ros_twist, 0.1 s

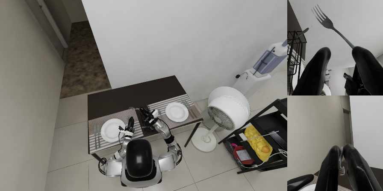R 341 -35 323, 68 65 34, 72 -69 -12, 2. L 315 40 241, 94 -27 19, -18 6 98, 30. Camera -123 -26 1061, 62 -4 -79, -9 -100 -3

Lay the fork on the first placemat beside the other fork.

right_twist: {linear: {x: -0.021, y: 0.058, z: -0.001}, angular: {x: -0.04, y: -0.28, z: 0.01}}
right_gripper: {position: 0.000}
left_twist: {linear: {x: 0.012, y: 0.050, z: 0.028}, angular: {x: -0.34, y: 0.29, z: 0.10}}
left_gripper: {position: 0.031}
